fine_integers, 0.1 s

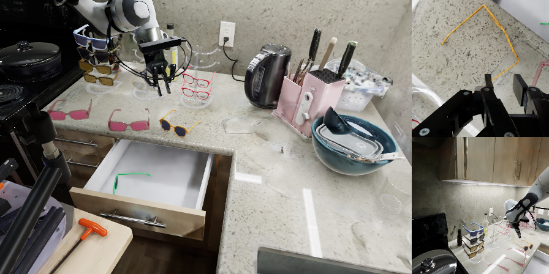R 614 -208 127, -20 -35 -91, -73 67 -10, 30. Camera -165 -603 613, 75 22 -63, 32 -95 5
61448,-20778,12666,10934,-25613,3569,3031

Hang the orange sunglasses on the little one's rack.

60468,-19487,12501,13007,-23438,3464,3042
